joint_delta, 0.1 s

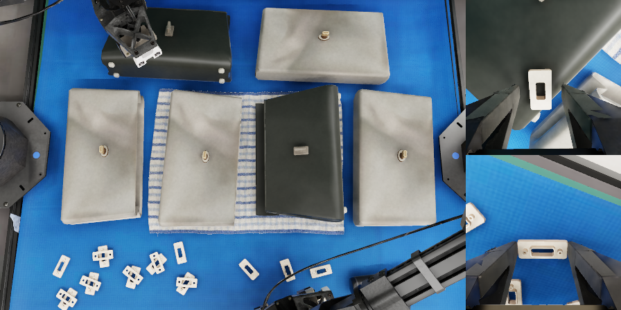R joints 35 35 -6 0 63 -76, -271 -77 13, 3 -2 -100, -36 93 -3, 38. L joints 35 2 27 0 63 0, 191 200 99, 0 2 -100, -82 -57 -1, 32. Camera -159 12 778, 21 1 -98, 1 -100 -1

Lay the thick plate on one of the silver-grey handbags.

R487429535500488495488 L468415537495461503499
